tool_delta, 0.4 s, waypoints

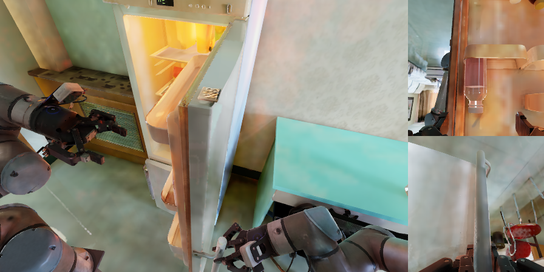R 63 625 179, -78 62 -5, 6 0 -100, 24. L -192 315 310, 94 26 -23, 23 1 97, 87. Camera 773, 2 67 74, 100 -3 0

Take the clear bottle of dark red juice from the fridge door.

R501500498500500500476 L498499508503500501500
